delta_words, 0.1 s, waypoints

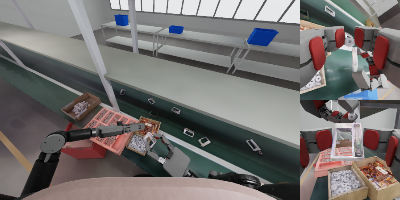R 5 660 268, -76 -13 64, 64 5 77, 33. L -46 604 334, 83 42 37, 56 -67 -48, 22. Base. Camera 886, 1 73 69, 100 -1 0

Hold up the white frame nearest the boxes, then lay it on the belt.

R left 4 up 2 near 1 tipaway 1 ccw 1 close 9 L right 2 up 1 near 2 tipaway 0 close 1 B500501499
